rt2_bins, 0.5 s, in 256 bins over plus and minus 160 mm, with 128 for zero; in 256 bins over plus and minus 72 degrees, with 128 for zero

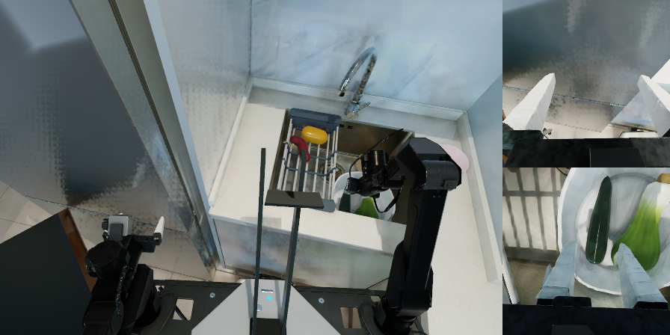R 363 -313 -77, 30 6 -95, -18 -98 -12, 48. L 142 336 148, 93 4 -36, 2 -100 -5, 101. Camera -125 50 866, 52 1 -85, 4 -100 1

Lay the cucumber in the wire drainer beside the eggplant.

0 131 129 101 129 129 128 133 128 128 128 128 128 128 0
